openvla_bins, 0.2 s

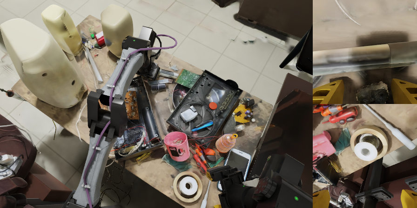R 157 233 541, -33 24 91, 20 96 -18, 72. L -38 -130 874, 10 20 97, 92 35 -16, 48. Camera 757, 0 -43 -90

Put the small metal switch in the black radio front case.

128 128 128 128 128 128 198 128 128 128 128 128 128 133
